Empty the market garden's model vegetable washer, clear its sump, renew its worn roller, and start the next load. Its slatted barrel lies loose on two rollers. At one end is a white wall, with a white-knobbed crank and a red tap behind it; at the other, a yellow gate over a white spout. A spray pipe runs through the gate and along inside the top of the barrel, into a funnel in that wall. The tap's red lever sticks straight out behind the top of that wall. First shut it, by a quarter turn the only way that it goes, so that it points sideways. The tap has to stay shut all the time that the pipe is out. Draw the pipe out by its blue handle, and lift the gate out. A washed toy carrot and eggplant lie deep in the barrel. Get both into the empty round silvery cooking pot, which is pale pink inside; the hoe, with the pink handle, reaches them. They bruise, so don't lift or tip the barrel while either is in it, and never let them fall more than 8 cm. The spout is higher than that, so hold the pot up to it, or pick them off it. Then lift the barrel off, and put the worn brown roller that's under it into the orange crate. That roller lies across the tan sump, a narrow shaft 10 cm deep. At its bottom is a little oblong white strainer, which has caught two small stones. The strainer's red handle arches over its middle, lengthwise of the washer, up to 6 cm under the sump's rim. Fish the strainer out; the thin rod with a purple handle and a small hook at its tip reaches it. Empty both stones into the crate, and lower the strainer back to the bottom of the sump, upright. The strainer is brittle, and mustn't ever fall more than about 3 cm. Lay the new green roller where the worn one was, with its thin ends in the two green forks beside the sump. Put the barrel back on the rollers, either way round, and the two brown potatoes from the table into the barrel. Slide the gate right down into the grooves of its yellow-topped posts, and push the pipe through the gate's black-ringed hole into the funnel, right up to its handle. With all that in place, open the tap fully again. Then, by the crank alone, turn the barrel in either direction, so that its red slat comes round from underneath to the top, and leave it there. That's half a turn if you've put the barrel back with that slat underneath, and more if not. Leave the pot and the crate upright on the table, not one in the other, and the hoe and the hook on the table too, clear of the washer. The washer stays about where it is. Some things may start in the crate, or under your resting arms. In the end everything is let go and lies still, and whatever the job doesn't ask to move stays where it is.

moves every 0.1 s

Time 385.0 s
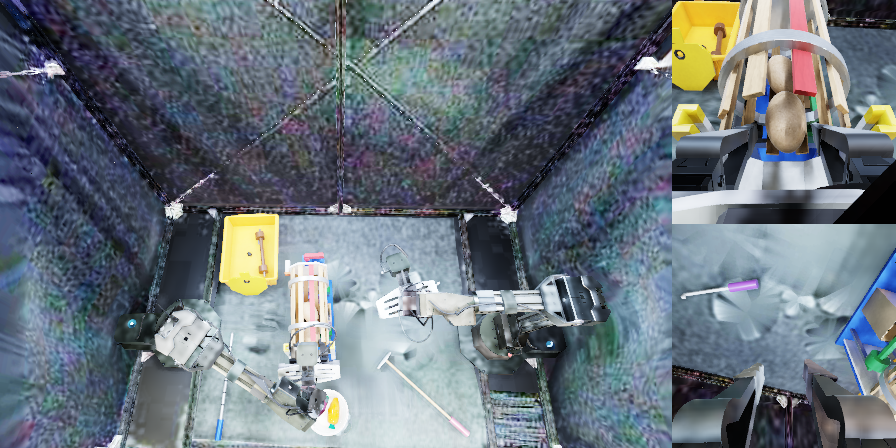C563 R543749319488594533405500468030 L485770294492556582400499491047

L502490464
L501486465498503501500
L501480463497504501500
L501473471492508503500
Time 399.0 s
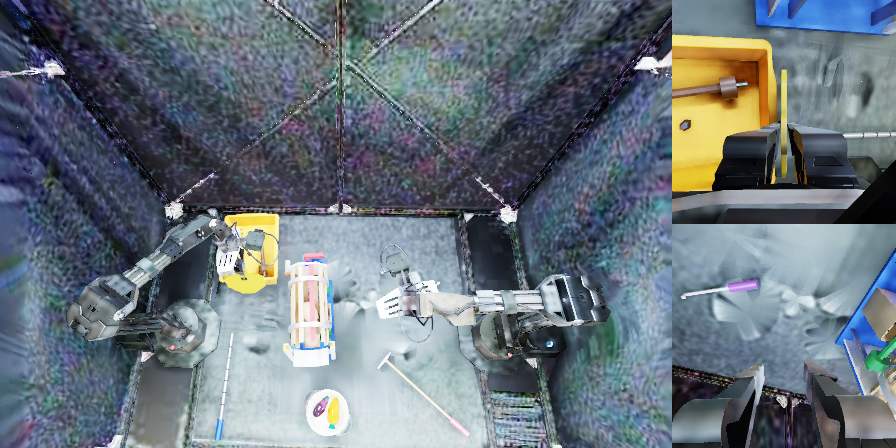C563 R543749319488594533405500468030 L431773347524595478496523597005

L514447477499502501496
L521447467499504502496
L526447461500505501496
L528447460502505500496
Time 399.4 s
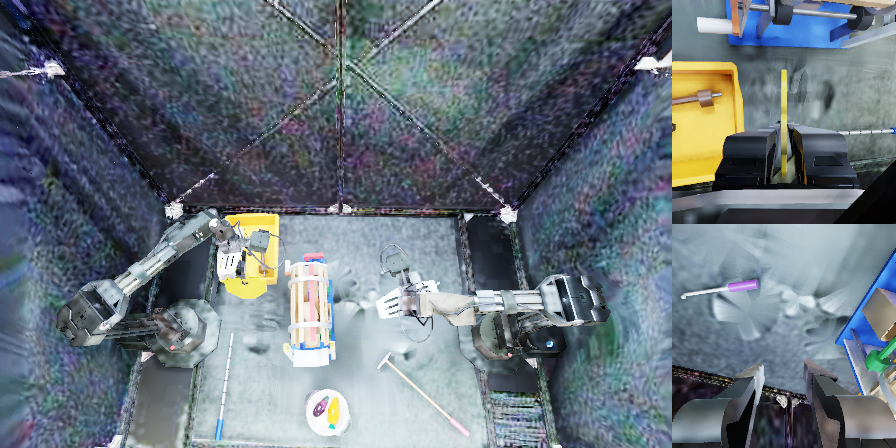C563 R543749319488594533405500468030 L438756337521595476497525597005

L529448460503504499496
L529448460503504499496
L529450459503503498496
L529452458503503498496
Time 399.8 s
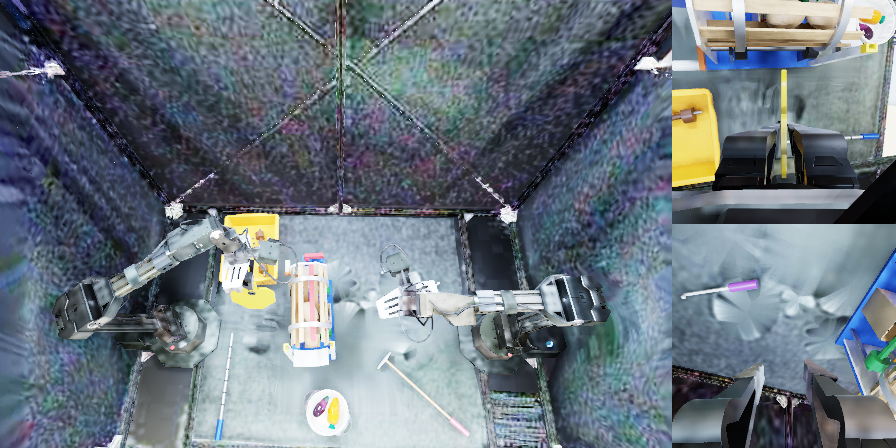C563 R543749319488594533405500468030 L448739324521596479499521598005

L532455456503503498496
L532456456503502498496
L529464460502501498496
L527471465502501497496
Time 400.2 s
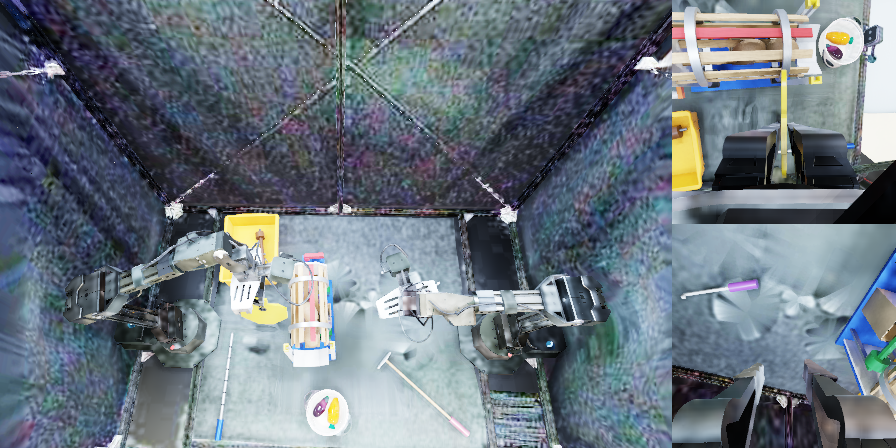C563 R543749319488594533405500468030 L458725310522596482500519598005

L525476469501500497496
L517483478
L518487477502500498496
L523488474503499497496
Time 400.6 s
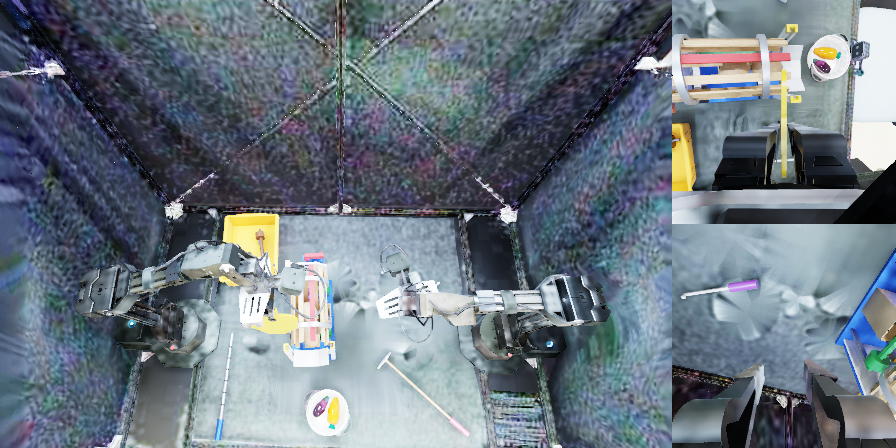C563 R543749319488594533405500468030 L466720303523596484499517599005

L527488467503500497496
L519491474502500497496
L520497479505499498496
L522502483507497499496
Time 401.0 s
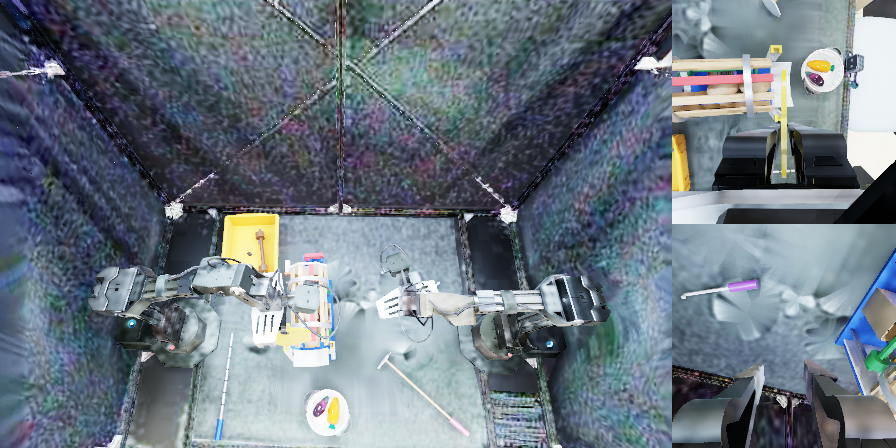C563 R543749319488594533405500468030 L473719295524596489498512599005

L523504482508498499496
L519502483507498498496
L515500487506498498496
L512500491505498498496
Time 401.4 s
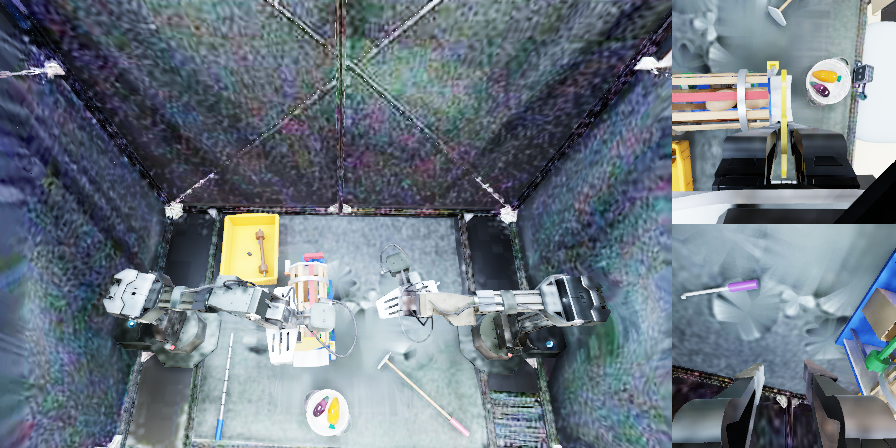C563 R543749319488594533405500468030 L480722290524597497496504600005

L509501493505499498496
L507500495504499498496
L505499495503499498496
L505498494503499498496
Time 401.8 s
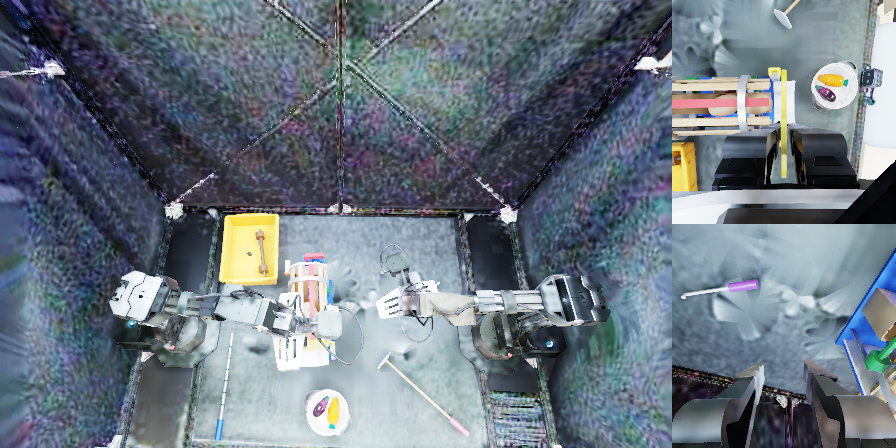C563 R543749319488594533405500468030 L483724289523597502495499600005

L504498494503499498496
L504498494503499498496
L504497495502499498496
L502496496
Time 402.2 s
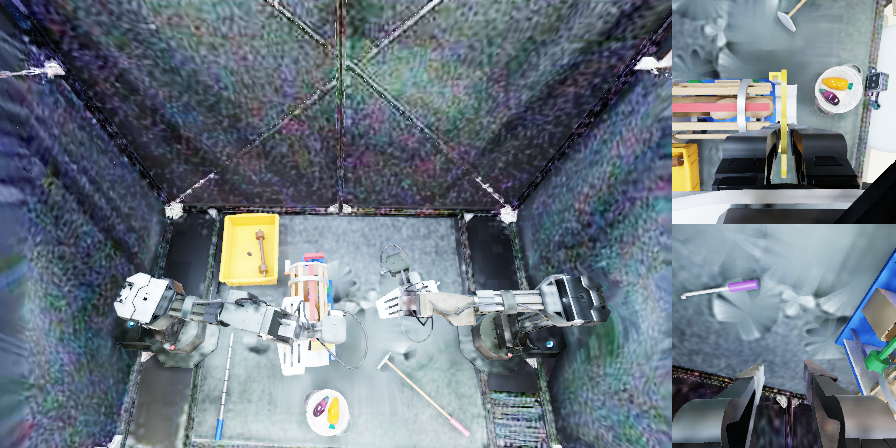C563 R543749319488594533405500468030 L485725288523597506494495600005

L500496497
L500495497
L499494498
L499494497
L499494497
L499494498
L499494498
L499495497
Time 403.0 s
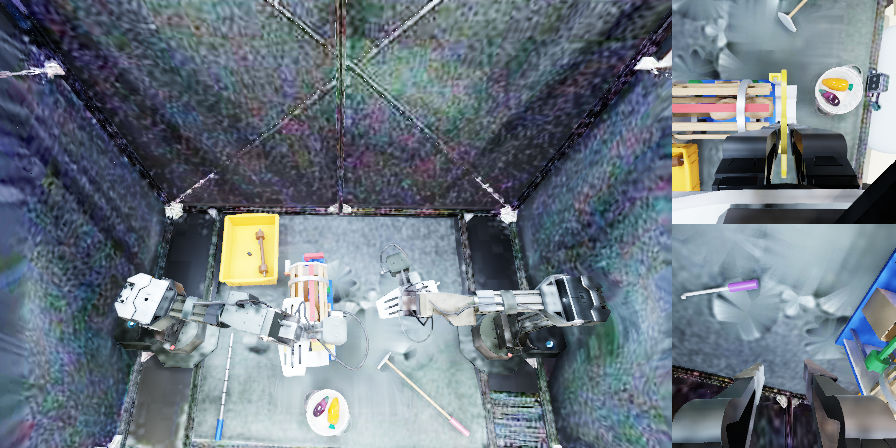C563 R543749319488594533405500468030 L485725288523597506494495600005

L499495498
L499495499
L499496500
L499496500
L499496500
L499496500
L499497500
L499497500
L498497500
L498497500
L499498500
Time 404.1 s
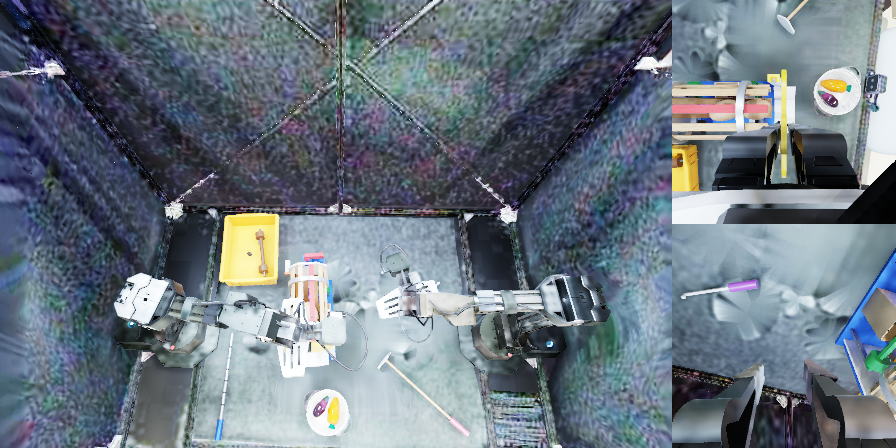C563 R543749319488594533405500468030 L485724287524597506494495600005

L499498500
L499498500
L499498500
L499498500
L499498500
L499498501
L499505506
L499512510
L499512510
L499514511
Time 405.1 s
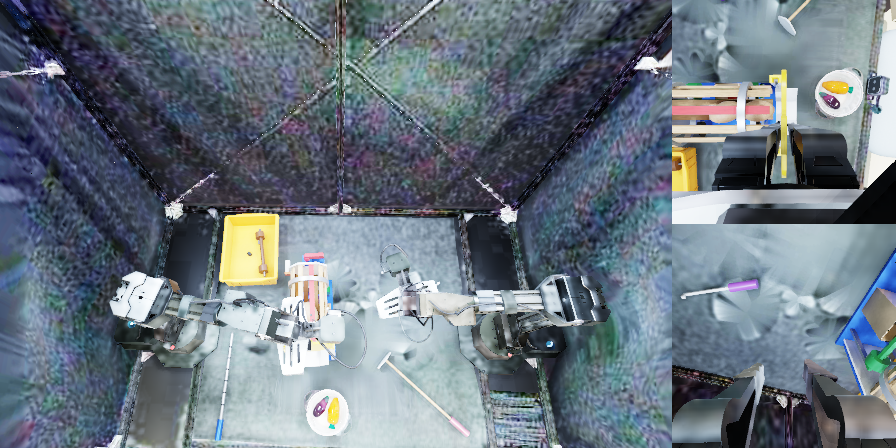C563 R543749319488594533405500468030 L485726289526597506494496600005

L499514509
L499514509
L499511506
L499510506
